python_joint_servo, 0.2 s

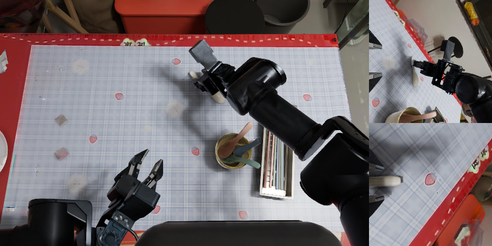R joints -46 -8 63 -49 -35 38 6, 575 -18 37, 46 35 -82, 68 -73 7, 35. L joints -27 72 -88 -151 41 25 58, 268 113 233, 82 -34 -47, -52 -78 -35, 33. Camera 156 33 908, 29 0 -96, 1 -100 0
right.servo_j([-0.810, -0.135, 1.102, -0.858, -0.608, 0.657, 0.104])
right.gripper.move(0.035)
left.servo_j([-0.469, 1.253, -1.538, -2.638, 0.709, 0.435, 1.007])
left.gripper.move(0.033)

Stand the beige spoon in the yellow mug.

right.servo_j([-0.828, -0.056, 1.116, -0.687, -0.575, 0.569, 0.143])
right.gripper.move(0.037)
left.gripper.move(0.034)
